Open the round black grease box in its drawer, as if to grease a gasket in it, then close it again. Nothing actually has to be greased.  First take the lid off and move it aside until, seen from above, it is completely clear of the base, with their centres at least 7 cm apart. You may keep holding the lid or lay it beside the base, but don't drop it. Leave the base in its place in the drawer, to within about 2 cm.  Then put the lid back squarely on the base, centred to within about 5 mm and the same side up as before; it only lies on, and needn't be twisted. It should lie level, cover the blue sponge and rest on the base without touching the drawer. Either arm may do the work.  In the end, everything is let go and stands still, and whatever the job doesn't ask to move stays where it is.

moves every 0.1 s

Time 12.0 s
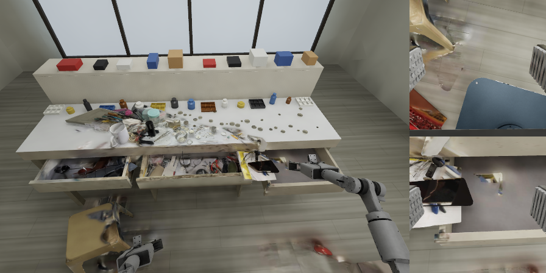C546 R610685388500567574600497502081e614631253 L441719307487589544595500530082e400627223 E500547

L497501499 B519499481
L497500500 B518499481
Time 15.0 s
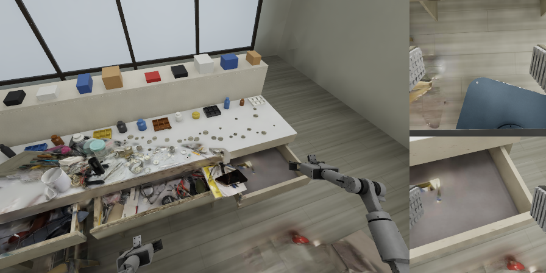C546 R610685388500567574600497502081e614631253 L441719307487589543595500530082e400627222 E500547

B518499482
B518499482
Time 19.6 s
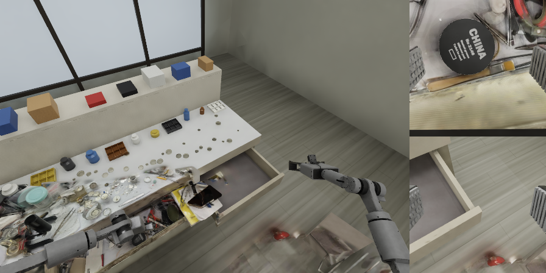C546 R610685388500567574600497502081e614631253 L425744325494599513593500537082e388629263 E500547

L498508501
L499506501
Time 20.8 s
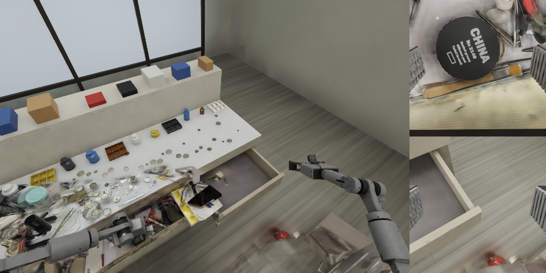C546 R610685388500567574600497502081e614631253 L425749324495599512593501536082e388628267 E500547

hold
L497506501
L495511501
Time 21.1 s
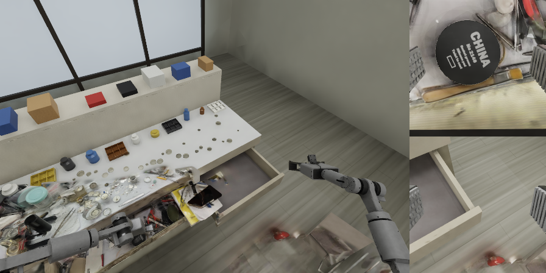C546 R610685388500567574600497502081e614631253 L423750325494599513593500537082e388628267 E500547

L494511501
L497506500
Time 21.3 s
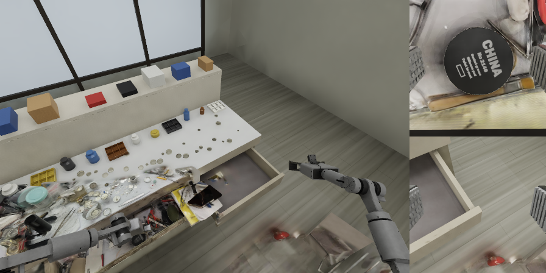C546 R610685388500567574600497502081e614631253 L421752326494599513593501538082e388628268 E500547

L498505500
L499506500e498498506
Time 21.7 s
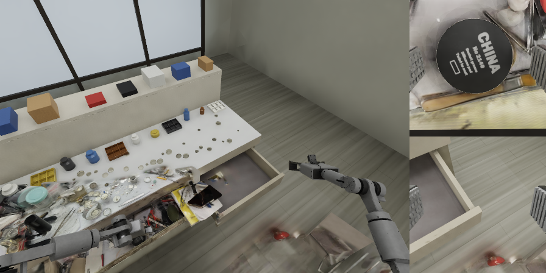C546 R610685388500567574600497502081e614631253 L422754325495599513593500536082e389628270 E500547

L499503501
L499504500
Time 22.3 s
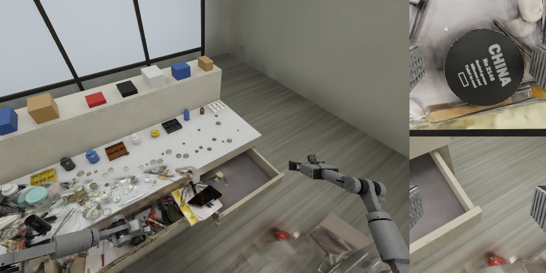C546 R610685388500567574600497502081e614631253 L420756325494599513593501537079e389628271 E500547

L500500500500500500495e496499504
L501501500500500500495
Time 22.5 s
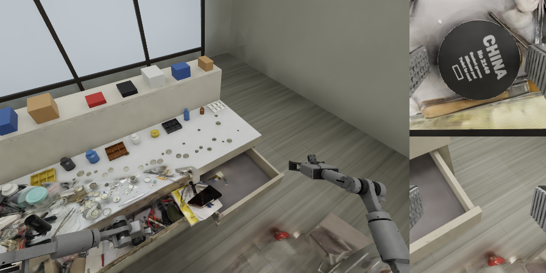C546 R610685388500567574600497502081e614631253 L421756325494599512593501537076e389627271 E500547

L500500500500500500495
L500500500500500500495
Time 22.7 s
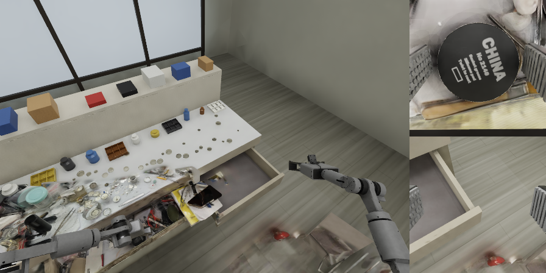C546 R610685388500567574600497502081e614631253 L421756325494599513593501537071e389627271 E500547

L501500500500500500495
L500500500500500500495
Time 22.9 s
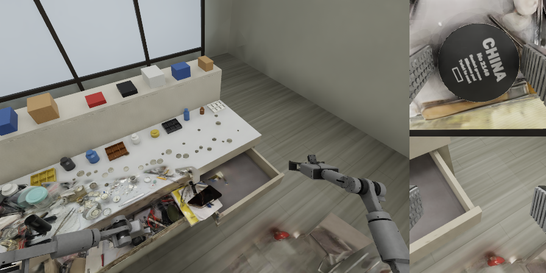C546 R610685388500567574600497502081e614631253 L421756325494599513593501537069e389627271 E500547

L500500500500500499495
L500500500500500500495
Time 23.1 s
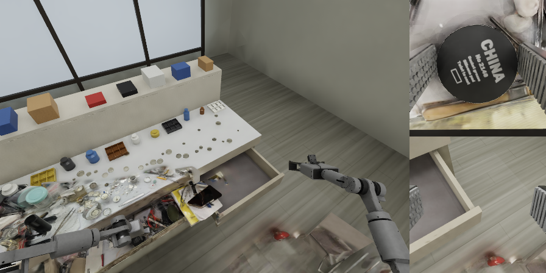C546 R610685388500567574600497502081e614631253 L421756326494599513593500537065e389627271 E500547

L499500500500500500495
L501500500500500500495
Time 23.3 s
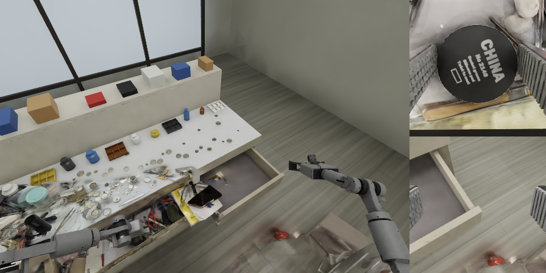C546 R610685388500567574600497502081e614631253 L421756326494599513593501537064e389627271 E500547

L500501500500500500495
L501501500500500500507
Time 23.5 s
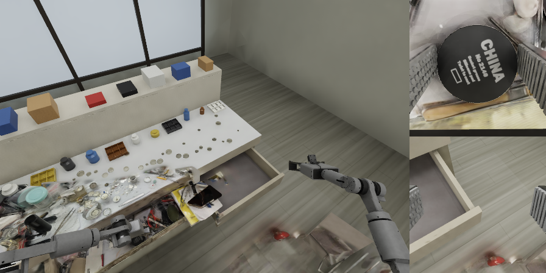C546 R610685388500567574600497502081e614631253 L421756326495599513593500537064e389627271 E500547

hold
hold
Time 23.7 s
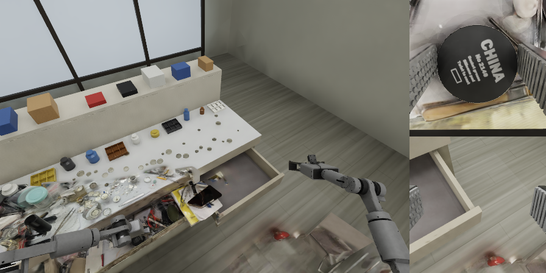C546 R610685388500567574600497502081e614631253 L421756326495599513593500537064e389627271 E500547

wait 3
L500496500
L501492500
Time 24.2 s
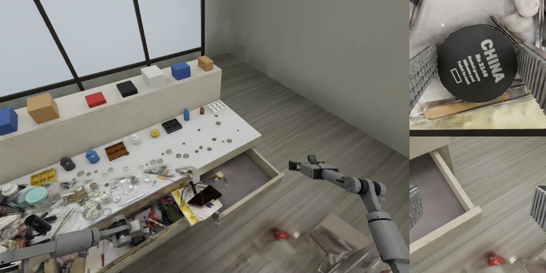C546 R610685388500567574600497502081e614631253 L421755325494599513593501537064e389627271 E500547

L505487502
L507485503
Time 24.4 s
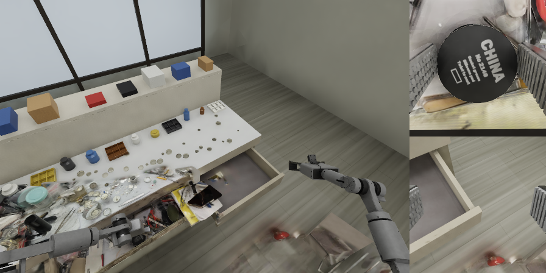C546 R610685388500567574600497502081e614631253 L423752326494599513593501537064e388627272 E500547

L518487510
L524490515
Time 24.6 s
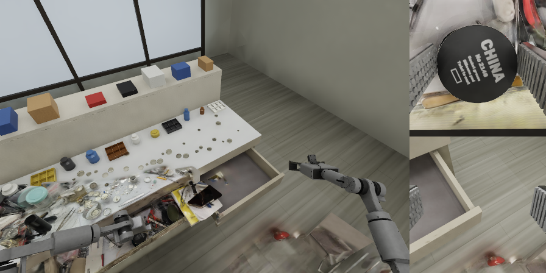C546 R610685388500567574600497502081e614631253 L425750328493599513593502537064e388627273 E500547

L520493513
L517497510e509497515
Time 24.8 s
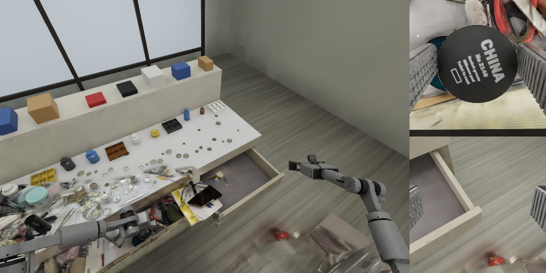C546 R610685388500567574600497502081e614631253 L430749331494599513593500537064e391626276 E500547

L515499510e510496516
L512500510
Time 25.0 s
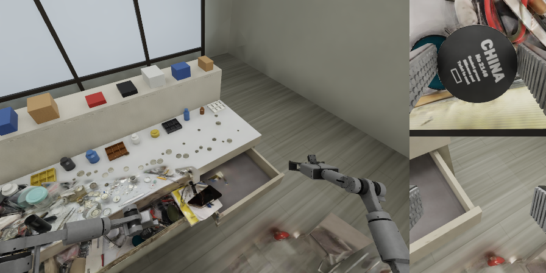C546 R610685388500567574600497502081e614631253 L432749333494599513593501537064e393626279 E500547

L511500509
L510500506
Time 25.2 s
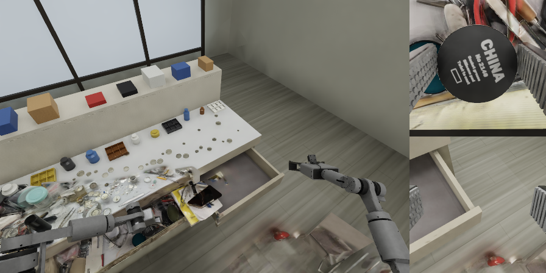C546 R610685388500567574600497502081e614631253 L434749334494599513593501538064e396626280 E500547

L508499505
L506499504
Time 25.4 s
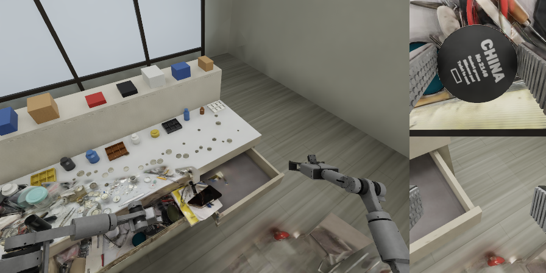C546 R610685388500567574600497502081e614631253 L435748335494599513592501538064e397625281 E500547

L505500503
L505500503e501496510
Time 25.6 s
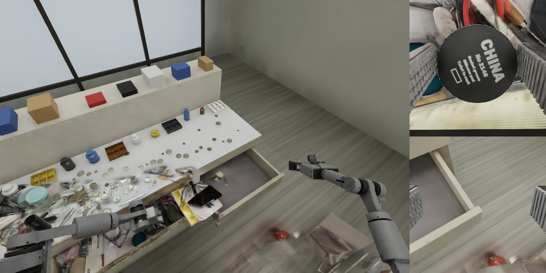C546 R610685388500567574600497502081e614631253 L436749335494599513592501538064e398625282 E500547

L505500503e501496511
L505500504
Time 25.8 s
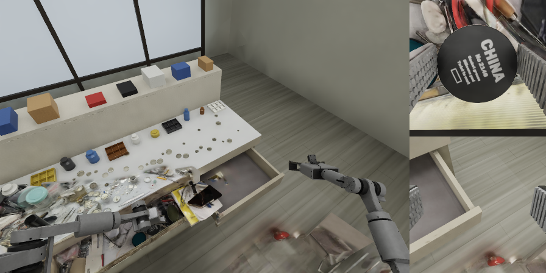C546 R610685388500567574600497502081e614631253 L438749336495599513593500537064e399624284 E500547

L503500503
L502500501
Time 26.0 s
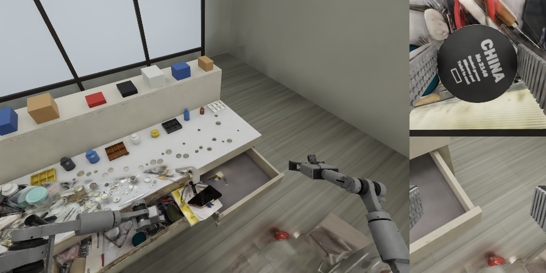C546 R610685388500567574600497502081e614631253 L437748337494599513593501537064e399624284 E500547

hold
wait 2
L488500491
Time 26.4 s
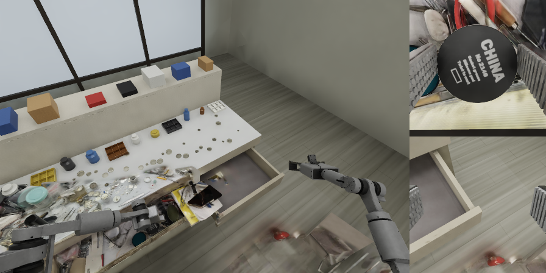C546 R610685388500567574600497502081e614631253 L438748337495599513593500537064e398624284 E500547

L476500483
L470501480
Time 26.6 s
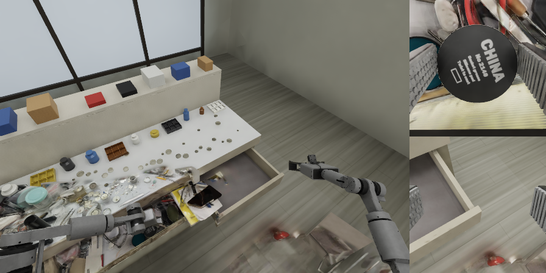C546 R610685388500567574600497502081e614631253 L433748333495599513593500537064e393625281 E500547

L474504484
L481506488
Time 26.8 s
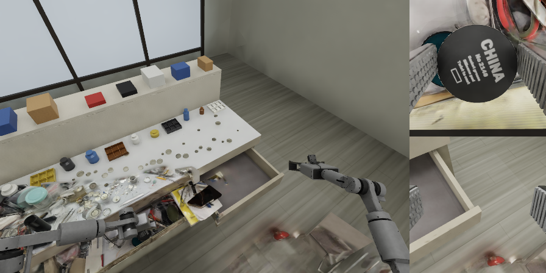C546 R610685388500567574600497502081e614631253 L428749329494599513593501537064e388625278 E500547

L485506490
L488504492
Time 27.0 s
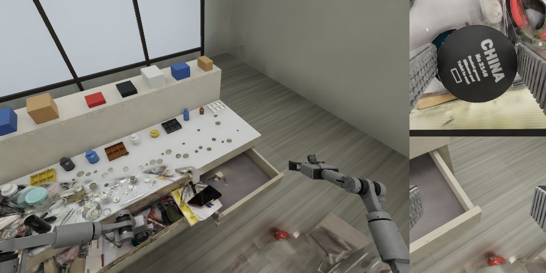C546 R610685388500567574600497502081e614631253 L425750328494599513593501537064e386625277 E500547

L491503494
L494504497
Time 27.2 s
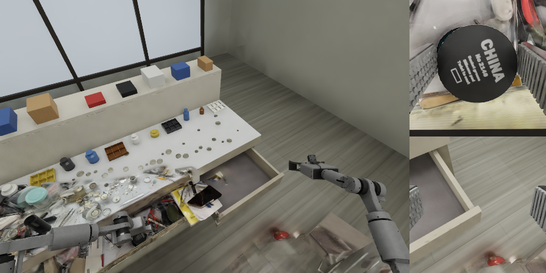C546 R610685388500567574600497502081e614631253 L424751327494599513593501537064e385625276 E500547

L495506498
L496505498
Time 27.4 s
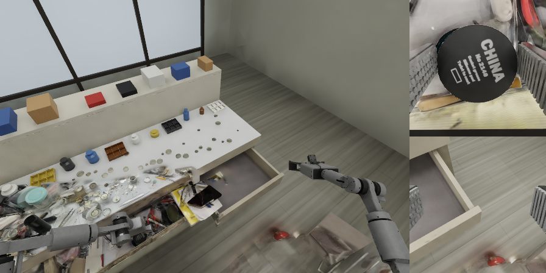C546 R610685388500567574600497502081e614631253 L424752327495599513593500537064e385625276 E500547

L497504498
L497504499
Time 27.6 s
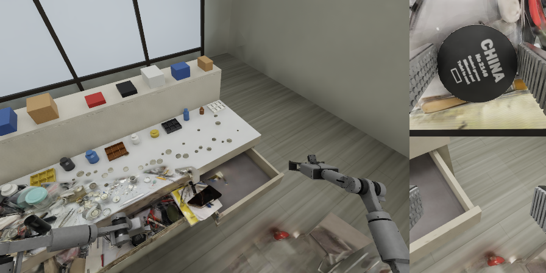C546 R610685388500567574600497502081e614631253 L422752327495599513593500538064e385625276 E500547

L497504499
L497504498
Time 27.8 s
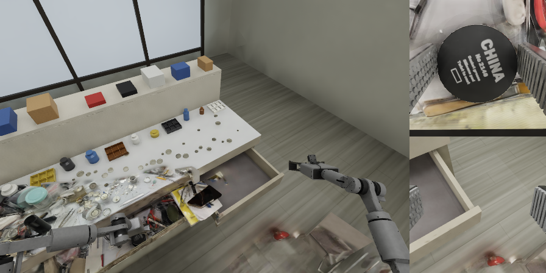C546 R610685388500567574600497502081e614631253 L421753327494599513593500538064e385625276 E500547

L498504499
Le498498504
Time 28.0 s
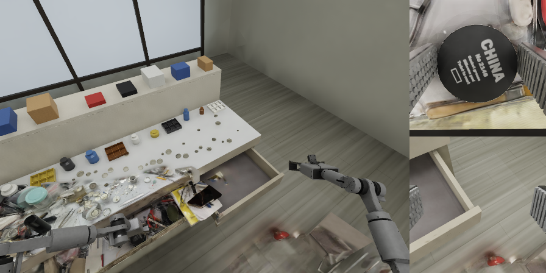C546 R610685388500567574600497502081e614631253 L420754326494599513593501538064e385625276 E500547

Le497498504
hold
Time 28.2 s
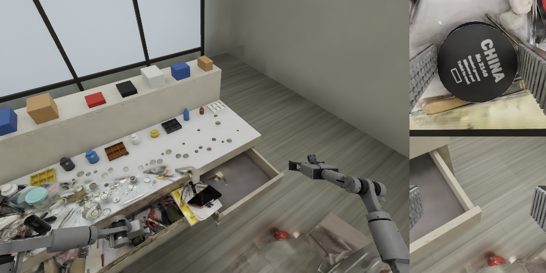C546 R610685388500567574600497502081e614631253 L422755325495599512593501537064e385625276 E500547

hold
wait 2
L500502500
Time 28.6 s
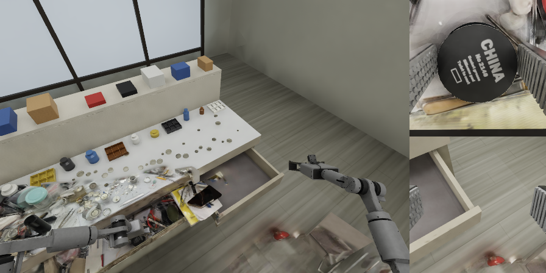C546 R610685388500567574600497502081e614631253 L422755325495599513593500537064e385625276 E500547

L500503501
L499503501
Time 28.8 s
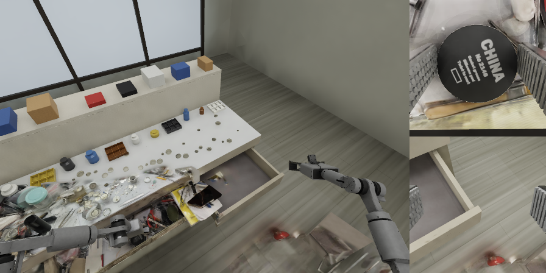C546 R610685388500567574600497502081e614631253 L420755326494599513593501537064e385625276 E500547

L499503500
L499504500
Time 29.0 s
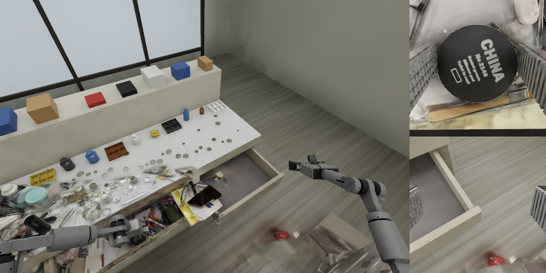C546 R610685388500567574600497502081e614631253 L420756326494599513593501538064e385625277 E500547

L500503500
hold
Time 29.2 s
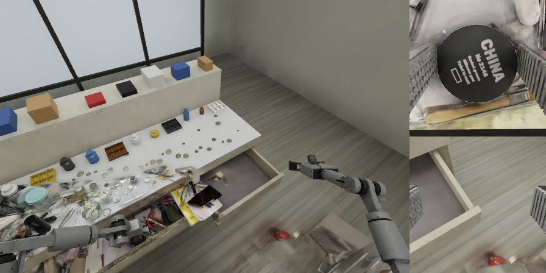C546 R610685388500567574600497502081e614631253 L420756326494599513592501538064e386625277 E500547

hold
hold
L502500499
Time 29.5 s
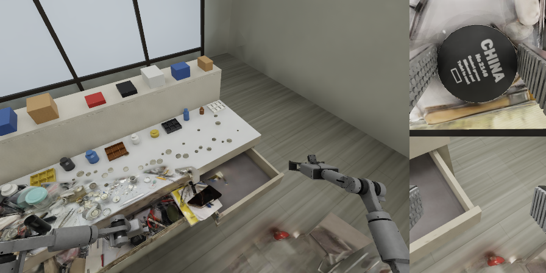C546 R610685388500567574600497502081e614631253 L420756326494599513592501538064e386625277 E500547

L504500498
L505500498
